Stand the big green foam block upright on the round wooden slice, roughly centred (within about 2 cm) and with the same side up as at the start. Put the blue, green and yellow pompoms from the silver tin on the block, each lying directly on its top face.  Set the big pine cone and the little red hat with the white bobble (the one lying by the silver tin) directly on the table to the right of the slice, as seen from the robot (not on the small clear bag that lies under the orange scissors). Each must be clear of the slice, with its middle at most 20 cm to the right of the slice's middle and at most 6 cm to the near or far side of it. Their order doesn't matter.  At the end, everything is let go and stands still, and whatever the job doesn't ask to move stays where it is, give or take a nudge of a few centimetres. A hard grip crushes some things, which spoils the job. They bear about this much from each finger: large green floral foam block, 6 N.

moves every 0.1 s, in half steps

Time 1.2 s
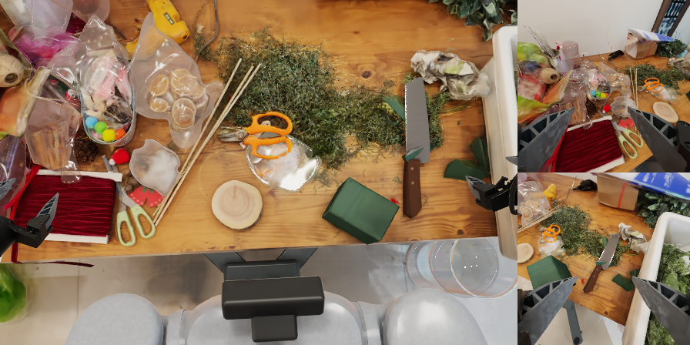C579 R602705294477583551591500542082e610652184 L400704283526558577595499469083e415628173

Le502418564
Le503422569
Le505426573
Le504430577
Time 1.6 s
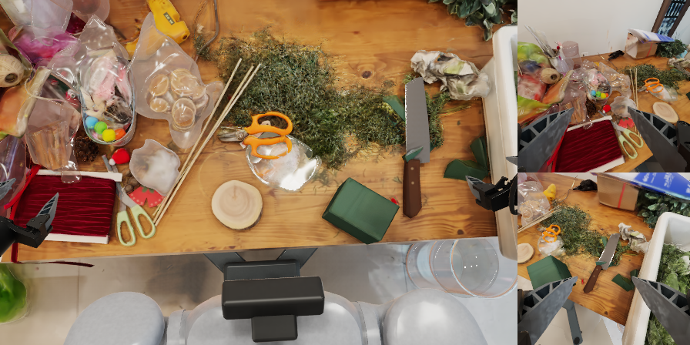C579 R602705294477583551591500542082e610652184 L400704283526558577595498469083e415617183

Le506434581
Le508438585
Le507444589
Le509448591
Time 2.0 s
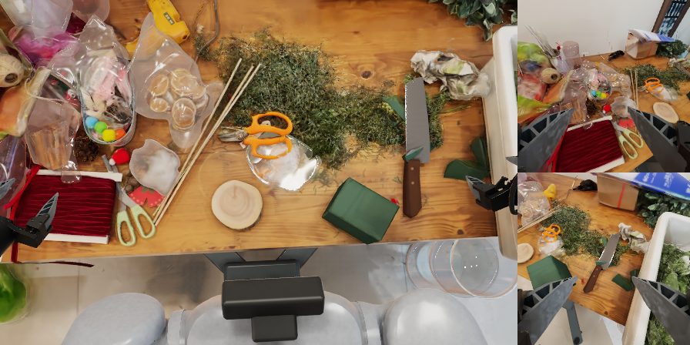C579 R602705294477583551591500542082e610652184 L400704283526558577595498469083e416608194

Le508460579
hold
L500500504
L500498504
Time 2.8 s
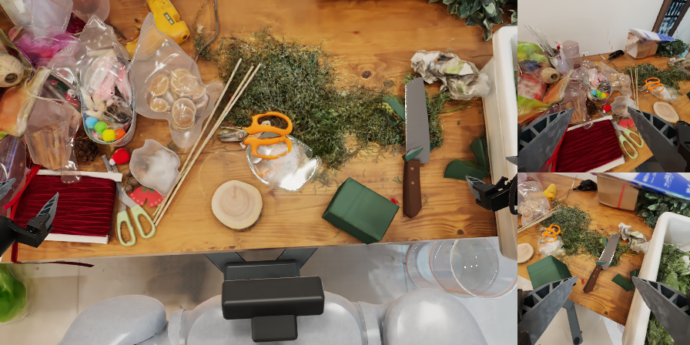C579 R602705294477583551591500542082e610652184 L400704283526558577595499469083e417603202

hold
hold
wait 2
L501506506497502506490
L501516510495506512490
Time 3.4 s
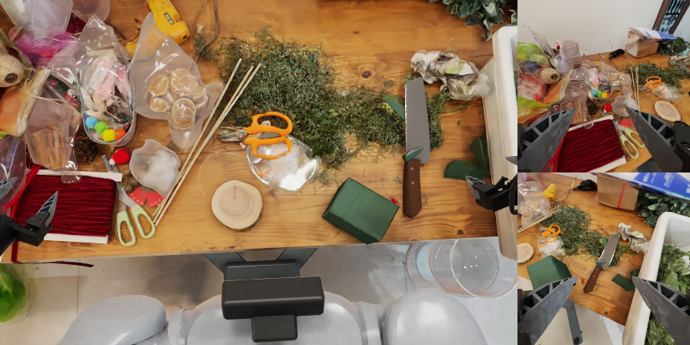C579 R602705294477583551591500542082e610652184 L400705284525560576595501468076e417603204

L504536520487512525494
L505552531481516534500
L514568540476522544500
L514578546473526552500
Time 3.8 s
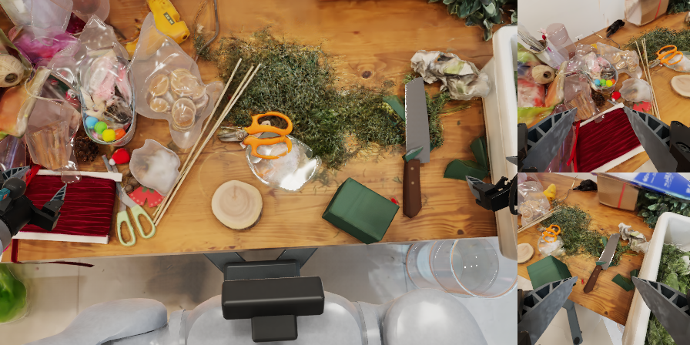C579 R602705294477583551591500542082e610652184 L400716291513576564587522456073e416602216

L518582546471528553500
L517582548471528553500
L519584548471530553500
L519584548471530551500
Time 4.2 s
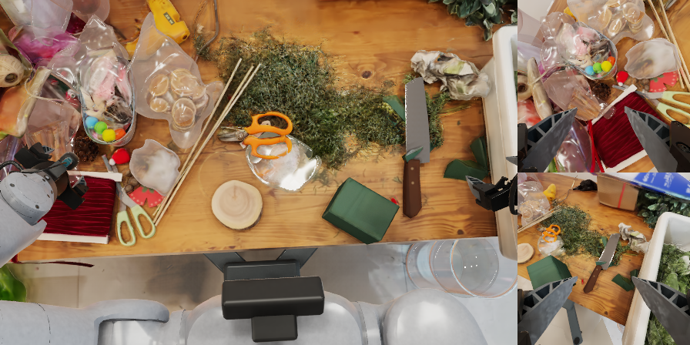C579 R602705294477583551591500542082e610652184 L402733300489588546563542434073e416604239

L516574542473526546500
L514564538478522540500
L511546527485516529500
L508530517490510517500
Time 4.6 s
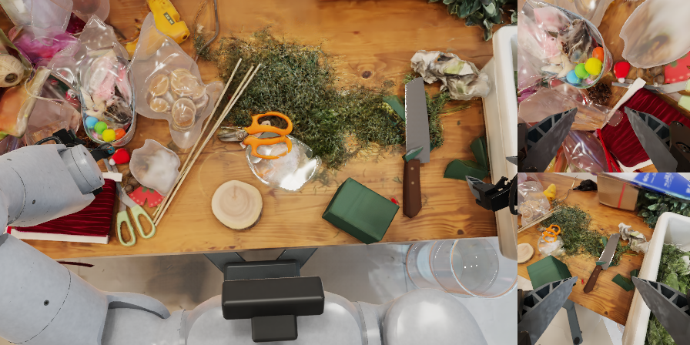C579 R602705294477583551591500542082e610652184 L404744307472589536542545421073e420611259

L501512508495504508500
L500504504
hold
hold
L498498502
L498498502
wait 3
L493512507
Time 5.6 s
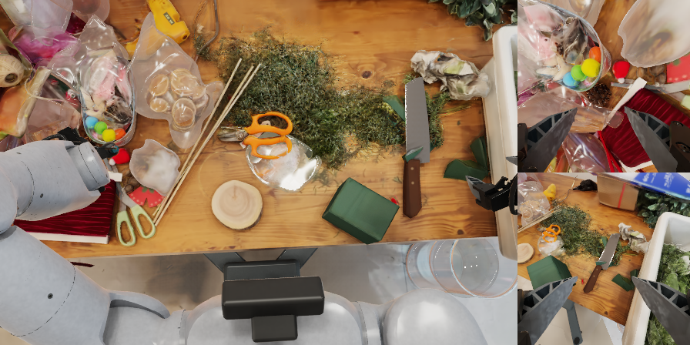C579 R602705294477583551591500542082e610652184 L404745308471589535541545420073e421614262

L491528513
L488552517500500498500
L486566523
L484562519
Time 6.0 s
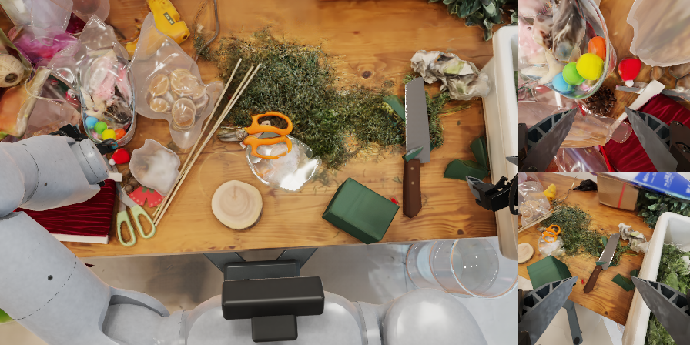C579 R602705294477583551591500542082e610652184 L401755312471589536541545421073e418621268

L488552515
L491542511
L491536509
L495520506500500498473
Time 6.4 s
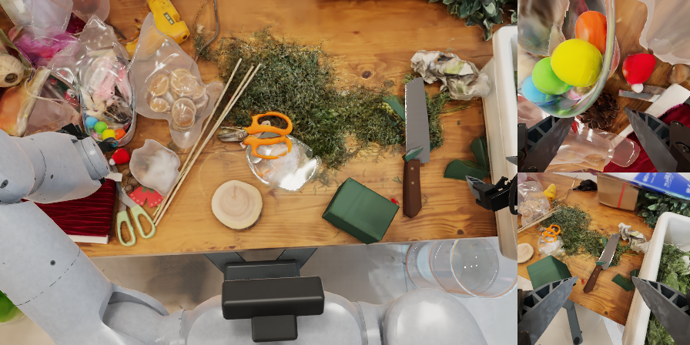C579 R602705294477583551591500542082e610652184 L399762315471589536541545421069e417628272

L500508500500500498473
L502504498500500498481
L502504498500500498482
L502504498500500500482
L502502498
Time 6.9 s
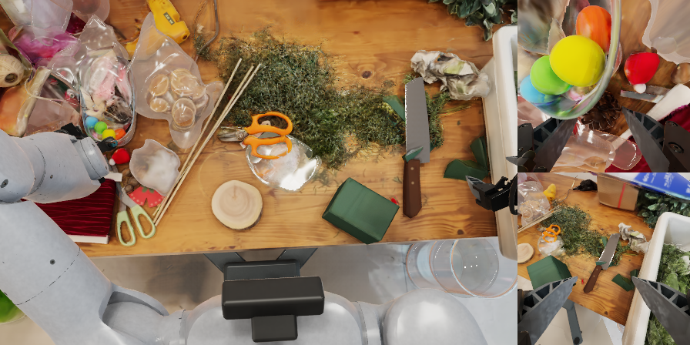C579 R602705294477583551591500542082e610652184 L398762315471589536541546421065e417629272

L502504496
L502504496
L502504496
L502504496
L502504496
L502502496
L502502496
L502504496
L502504496
L502502496
L502502496
L502504496
L511492493
L517480488
L522456476
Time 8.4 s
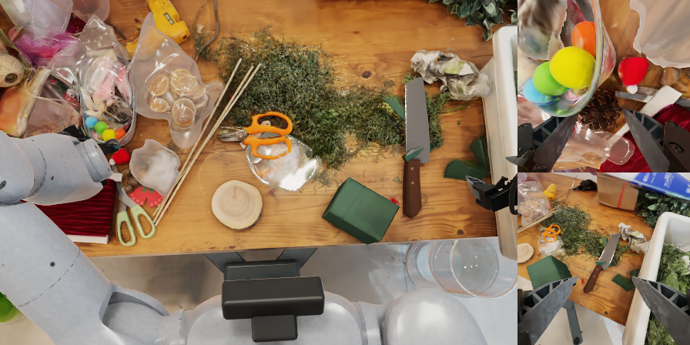C579 R602705294477583551591500542082e610652184 L401760313472589535541545420065e418626271

L523436468
L539424468502502498490
L551418473502504496490
L581420490503510494490
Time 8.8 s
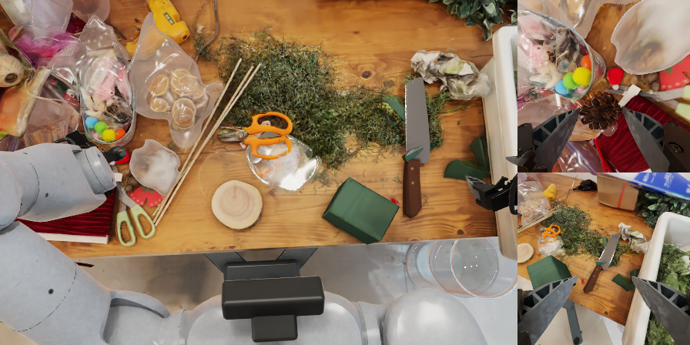C579 R602705294477583551591500542082e610652184 L410746306474590536540544420065e422613262

L606422505503516492490
L621424514505520490490
L621424514505518490490
L624428510505518488490
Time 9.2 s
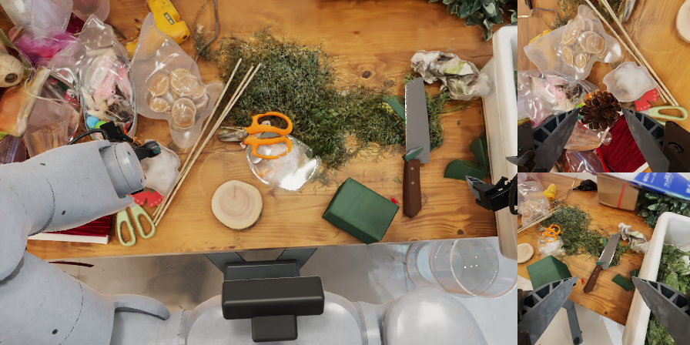C579 R602705294477583551591500542082e610652184 L434732308486591540534542416065e430602253

L626432511505520488490
L631450501505520490490
L635462495505522490490
L637488481503522488490
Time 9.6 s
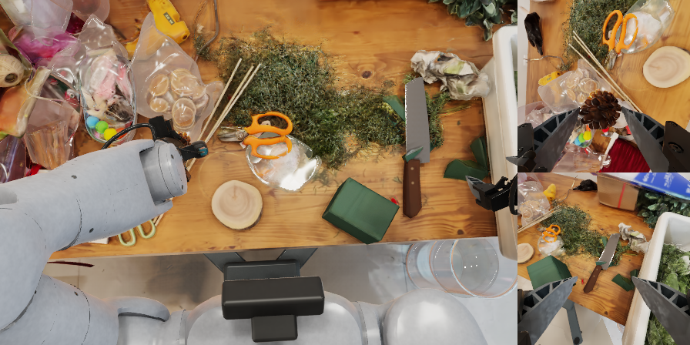C579 R602705294477583551591500542082e610652184 L461723308499590544527542413065e436598249

L637504476503522488490
L635530461501522490490
L629544457503520490490
L620562448501520490490
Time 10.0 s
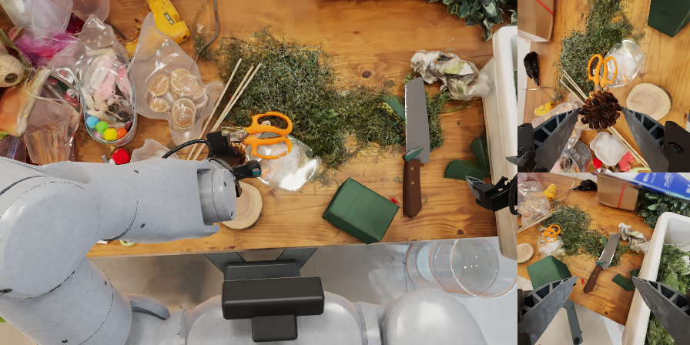C579 R602705294477583551591500542082e610652184 L488728302513588547519544412065e447602260

L614572445499520492490
L610578443499518492490
L610578445499518492490
L606580442499518492490
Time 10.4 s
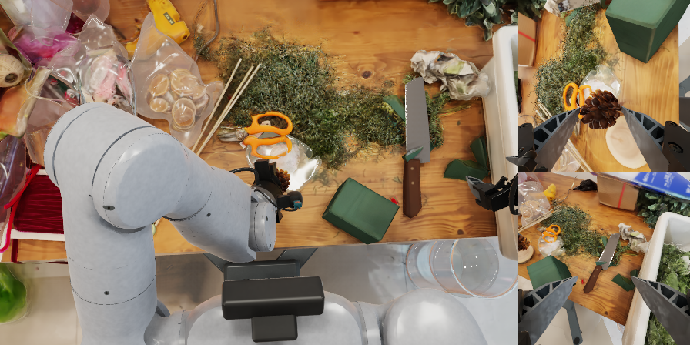C579 R602705294477583551591500542082e610652184 L510743292524586546511544411064e465615275

L604578446499516492490
L577578455498512496490e560602548
L555576469500508496490e534602546
L524564480
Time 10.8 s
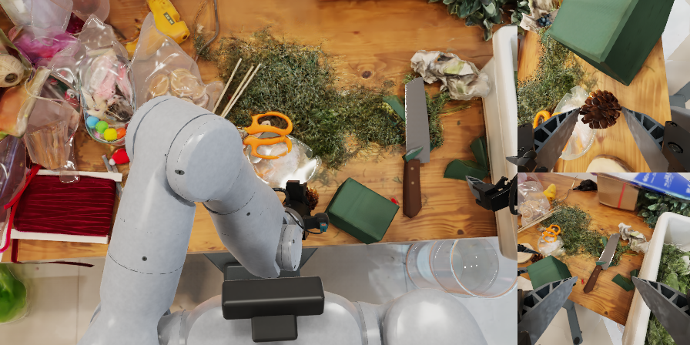C579 R602705294477583551591500542082e610652184 L525757285531584544507544411064e477633284

L505548490
L498524500500500502515e490532515
L498510500500500502515e483520512
L500502500498500500513
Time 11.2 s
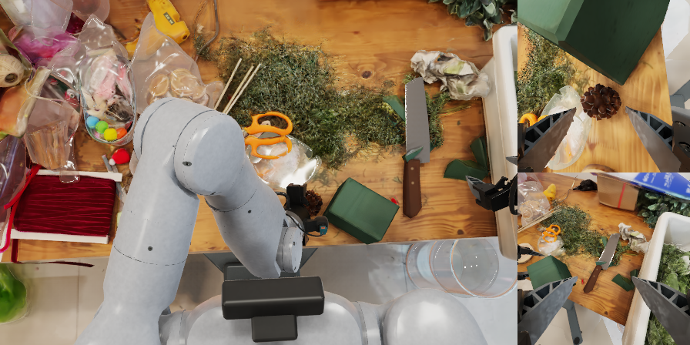C579 R602705294477583551591500542082e610652184 L525762284531585543506544410077e477640286

hold
hold
hold
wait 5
L496484498492500501500
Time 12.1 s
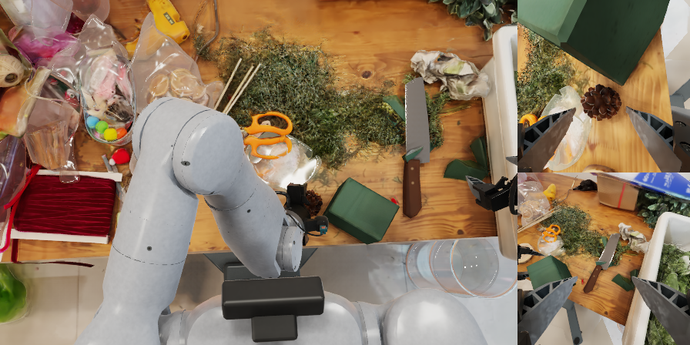C579 R602705294477583551591500542082e610652184 L525761284531585542506542409078e475638286

L494470497484502500500
L479442506472500499461e406434493
L463426506462500498461e379418480
L429438525477486490475
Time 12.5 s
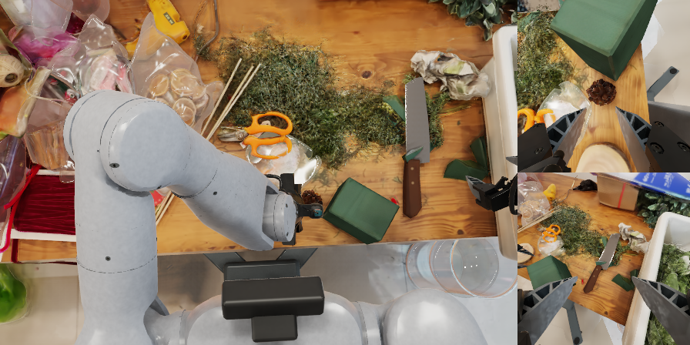C579 R602705294477583551591500542082e610652184 L519751284532592523506522403042e458627283

L396464536493476487494
L367486523495472487500
L361488526497470486500
L357492524495468485500e395474443
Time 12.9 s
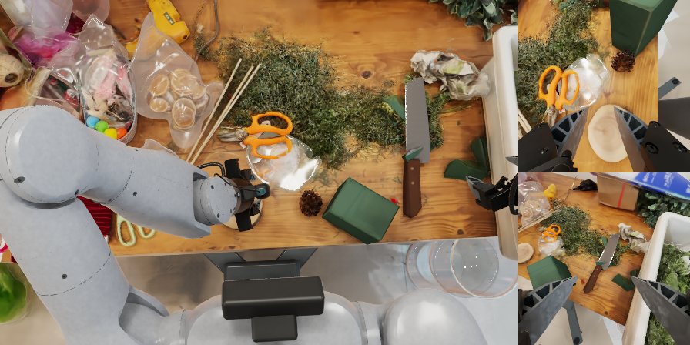C579 R602705294477583551591500542082e610652184 L495747290538589526525518405040e434620276

L357494526496466483500e406476434
L355496526493468485500
L355500526491468485500
L356500534491468485500
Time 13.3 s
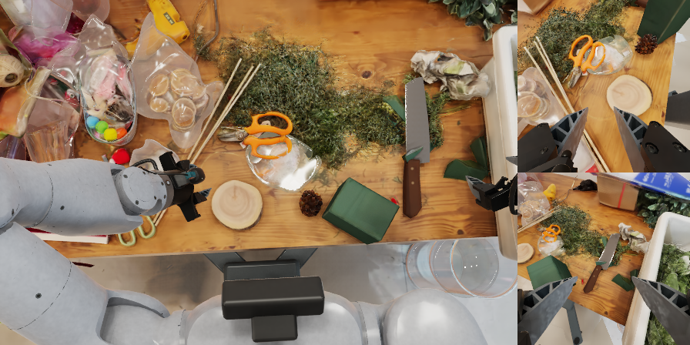C579 R602705294477583551591500542082e610652184 L467746295543585529546508411040e417617263

L356504532489468485500
L356506534489470485500
L356508532487470485500
L356510532487472485500
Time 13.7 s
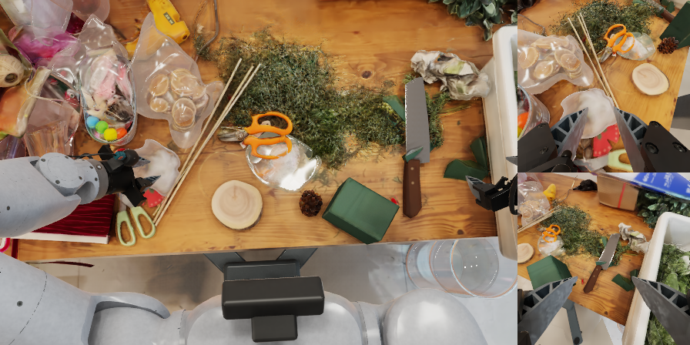C579 R602705294477583551591500542082e610652184 L439747301548583530562493422040e406621254

L356512530485472484500
L365516527485474484500
L373518523485476486500
L410514515489482491500
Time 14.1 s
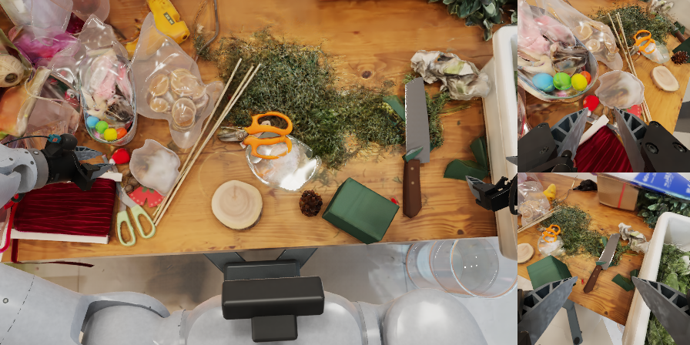C579 R602705294477583551591500542082e610652184 L414749306552580530573477435040e398630251

L443510510494490495500
L476506504
L490506501
L500502498
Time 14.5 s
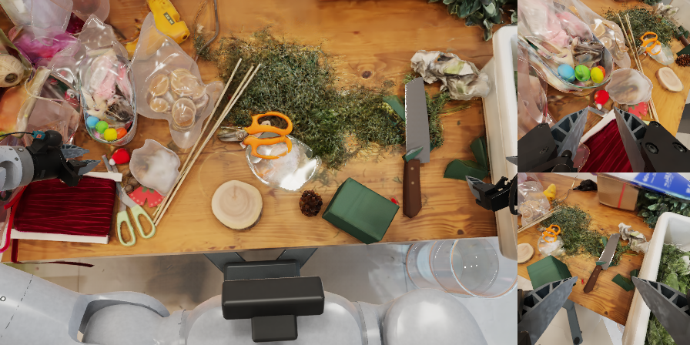C579 R602705294477583551591500542082e610652184 L408750307552580530574475437040e396633251

hold
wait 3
L510514503500502500500
L517524508500506500500
L528544517500512500500
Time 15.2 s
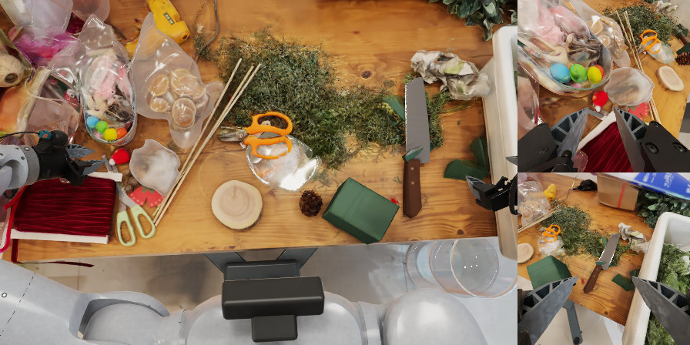C579 R602705294477583551591500542082e610652184 L411753308553580529572475435040e396636253

L536560526500514502500
L536556520500510500500
L531546513
L521536508
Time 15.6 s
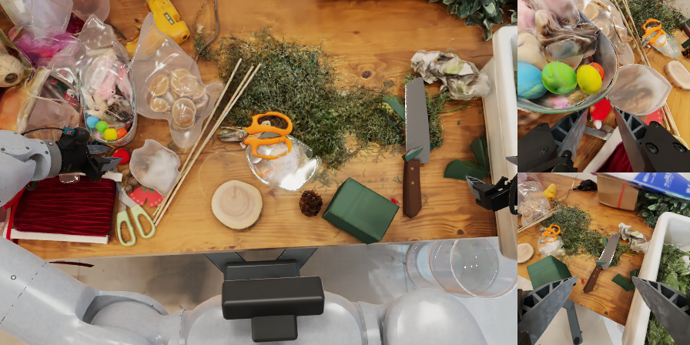C579 R602705294477583551591500542082e610652184 L417763312555580526569475432040e398644260

L519530508
L510516505500500502482
L502506502500500502482
L500500502500500500490
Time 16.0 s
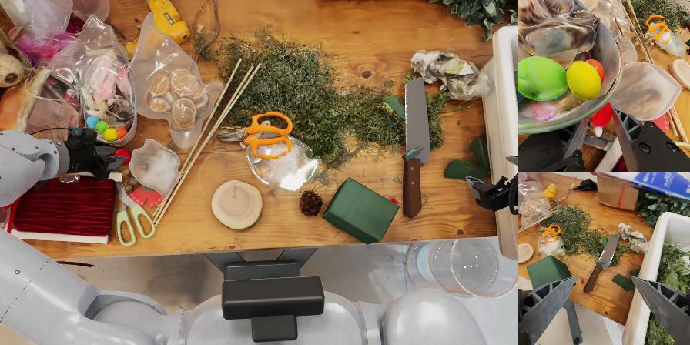C579 R602705294477583551591500542082e610652184 L419766313554580525569475432032e398645261

L500500502500500500491
L500500502500500500490
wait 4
L499490492
L500478484
L498454476
L497434470
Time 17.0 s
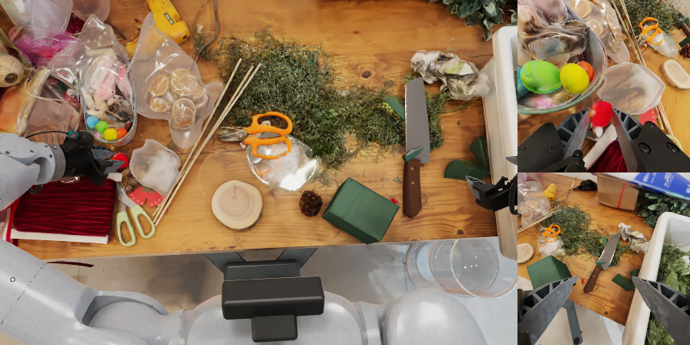C579 R602705294477583551591500542082e610652184 L419760308554580525569475432032e398640258

L515428469502502500490
L535432467502504500490
L576446467502512500490
L604458466500516500490
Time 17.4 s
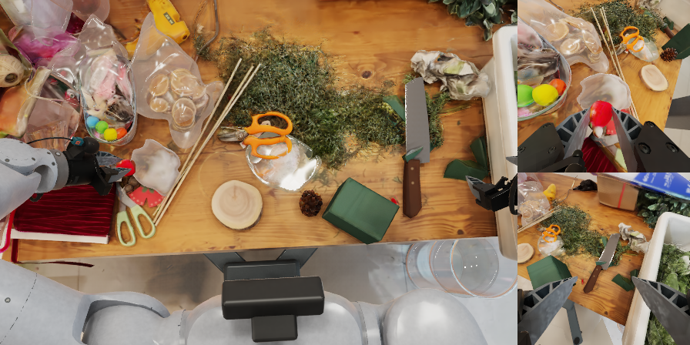C579 R602705294477583551591500542082e610652184 L429748302555580522565475428032e401627253

L622462462500520498490
L627464460500520498490
L629472459500520500490
L631478459500522500490
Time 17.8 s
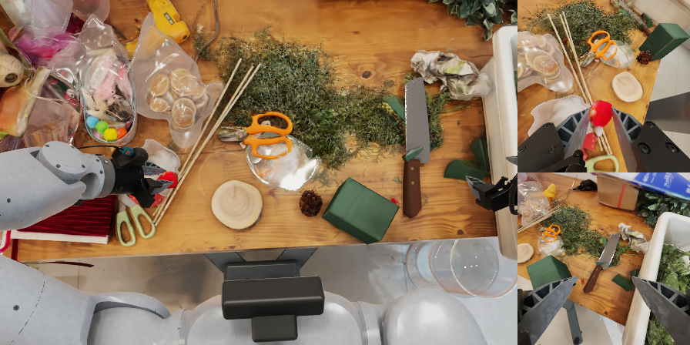C579 R602705294477583551591500542082e610652184 L454743294557581515555475420032e407620255

L633490457500522498490
L631502455500522498490
L630518451498522498490e547516569
L629526453498522498490e558526580
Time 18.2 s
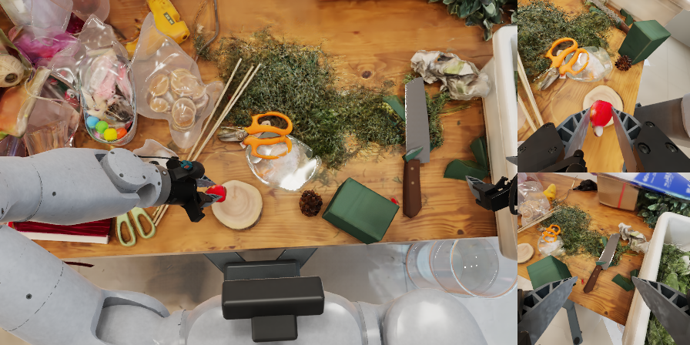C579 R602705294477583551591500542082e610652184 L480744287559580507543476413031e416621265

L626538450496522500490
L626544450498522500490
L621550452498520500490
L617552453498520498490
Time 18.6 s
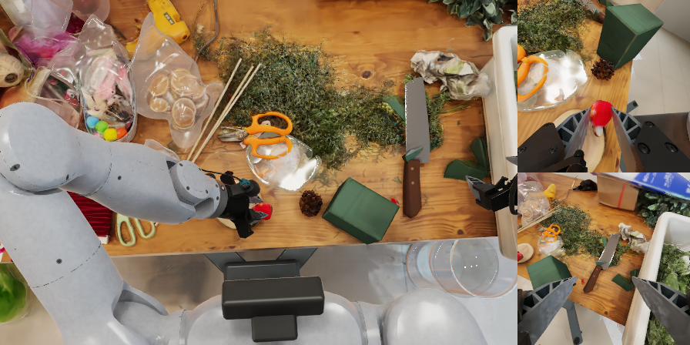C579 R602705294477583551591500542082e610652184 L505753279560580499531476408031e429632281

L588556465498516498490
L561562474498510500490
L529554489e556544528
L511540493e545526517
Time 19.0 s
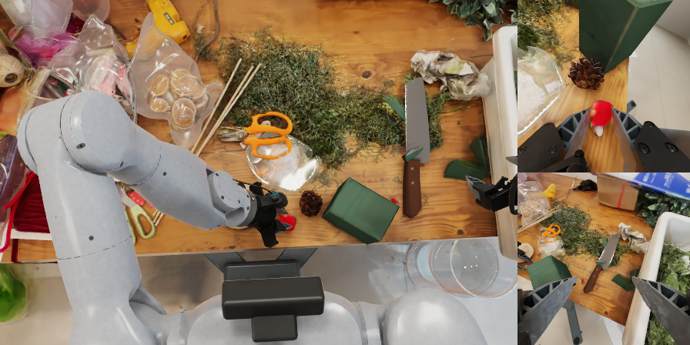C579 R602705294477583551591500542082e610652184 L516764275560580495526475407031e441643289

L496524498500502500515
L496508498500502500515
L498502500500500500510
hold
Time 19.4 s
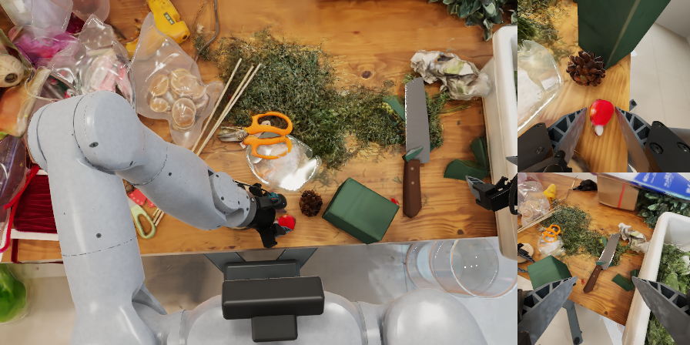C579 R602705294477583551591500542082e610652184 L516766274560580494525475407044e443644290

hold
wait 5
R493508493500496502480 L494486501
R487516487498492502480 L486472503
R469536467495482506489 L481444508502506500518
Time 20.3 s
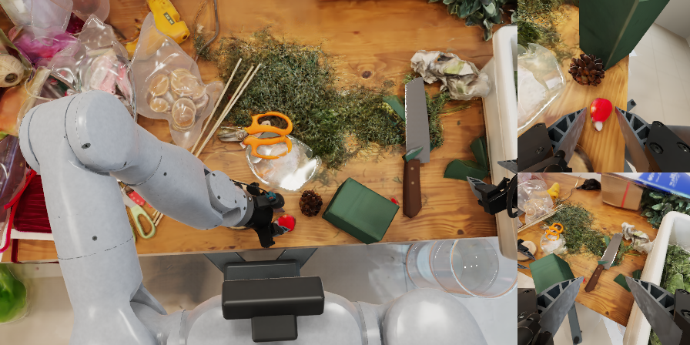C579 R600707293473583549588501547063e609651183 L514762274560580494524474406048e442640288

R454550453493472509500e489470493 L480426514504514500518e489416467
R444566436489466511500e490470497 L515424534512534497509e519420470
R441576428487462511500 L542434546520550498500
R435578427489462513500 L566436559526562497500
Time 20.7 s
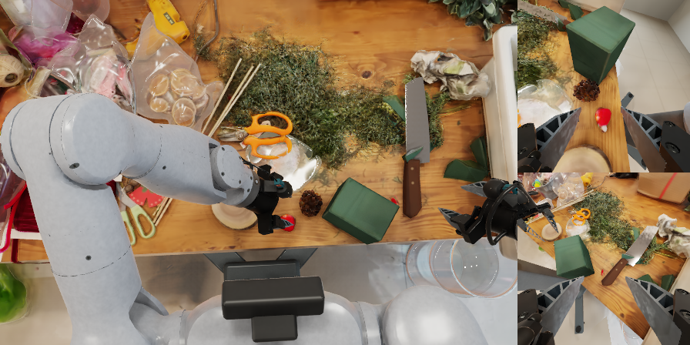C579 R589720281456583535573510568063e608647183 L518748280558580484497482402061e446627284

R433576429489462513500 L574436560527568495500
R436568433489464513500 L572442559525564494500
R443560442491468511500 L565448555522556496500
R462542460493478507500 L546462539516538498500
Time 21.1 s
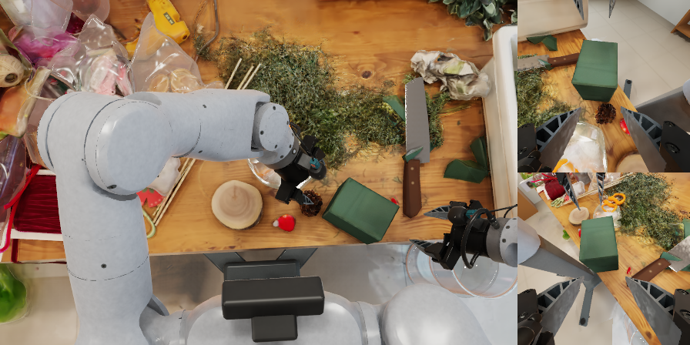C579 R577733269444581519554518582063e611646187 L531737289551581472455498411061e457623282

R475526473495486506500 L532474525510524497500
R487512487498492502500 L513490509504512498500
R494506495 L506496503
hold
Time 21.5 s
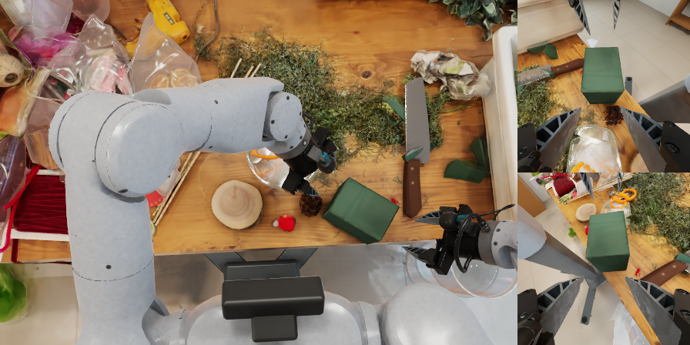C579 R575736267442580515550520584063e612646189 L534735292550582471449501414061e459623282

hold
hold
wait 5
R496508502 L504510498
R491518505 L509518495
